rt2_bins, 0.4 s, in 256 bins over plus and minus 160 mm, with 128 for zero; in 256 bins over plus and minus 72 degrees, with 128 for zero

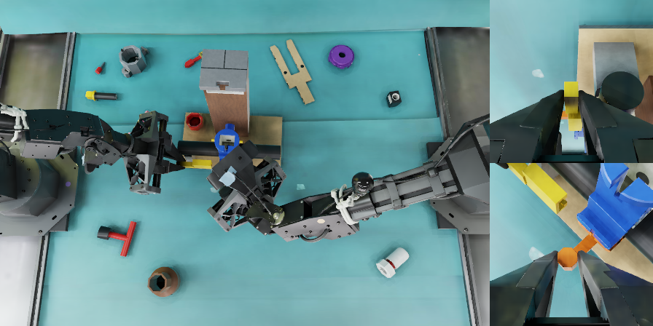R 6 43 65, 51 47 -72, 68 -74 0, 13. L 40 146 63, -2 -50 -87, 100 -5 1, 9. Camera -158 -3 784, 26 2 -96, 0 -100 -2

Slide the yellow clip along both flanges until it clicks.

0 128 127 127 127 129 129 255 128 128 128 128 128 128 255
